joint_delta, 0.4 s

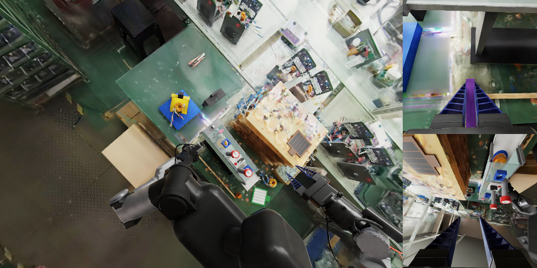R joints 68 -126 -95 -112 -146 52 31, 363 -88 444, 17 69 -70, -98 7 -17, 48. L joints 51 19 -17 -135 -4 34 76, 176 232 20, 65 -3 -76, -3 -100 2, 18. Camera 75 312 1058, 18 -4 -98, 71 -68 16

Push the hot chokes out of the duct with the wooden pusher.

R500500500500500500500499 L522643593419657538453482
